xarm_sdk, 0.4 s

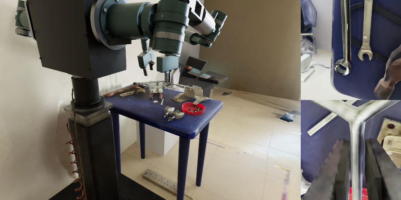R 526 -73 137, 1 -1 -100, 99 -14 1, 9. L 679 182 126, 27 4 -96, -96 -10 -28, 79. Camera -451 -650 488, 75 54 -39, 58 -81 0
right.set_servo_cartesian([525.7, -72.9, 137.1, 179.3, 0.3, 82.1])
right.set_gripper_position(96)
left.set_servo_cartesian([678.6, 181.7, 126.1, -164.0, 0.4, -83.9])
left.set_gripper_position(843)

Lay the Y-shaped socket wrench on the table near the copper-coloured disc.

right.set_servo_cartesian([517.8, -63.7, 138.6, 179.3, 0.2, 84.0])
right.set_gripper_position(0)
left.set_servo_cartesian([678.5, 181.5, 126.0, -164.0, 0.4, -84.0])
left.set_gripper_position(850)
